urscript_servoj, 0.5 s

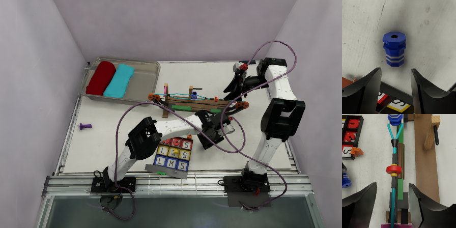R joints -10 113 104 -92 -67 -97, 363 -221 210, 8 92 -39, 99 -13 -9, 43. L joints -67 128 107 -51 1 0, 187 -128 45, 11 -28 -95, -92 -39 1, 39. Camera -172 23 944, 51 2 -86, 0 -100 -2
servoj([-0.1691, 1.9718, 1.8067, -1.6124, -1.1734, -1.6907]) # right
rq_move(122) # right
servoj([-1.1659, 2.2342, 1.8589, -0.8892, 0.0102, 0.0067]) # left
rq_move(133) # left

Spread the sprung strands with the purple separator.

rq_move(120) # right
servoj([-1.0312, 1.8950, 1.6459, -0.9167, 0.0211, 0.0102]) # left
rq_move(130) # left
